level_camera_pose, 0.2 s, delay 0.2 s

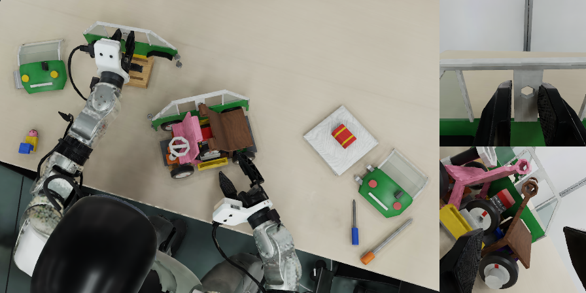R 23 830 219, -47 9 88, 48 -81 34, 69. L -199 793 506, 19 -2 98, 98 1 -19, 20. Camera 928, 0 95 30, 100 0 0
R506707305453509588548419534069 L450698376519498598598501481020

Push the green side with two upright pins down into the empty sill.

R506707305453509588548419534070 L450697377519497598598501481000
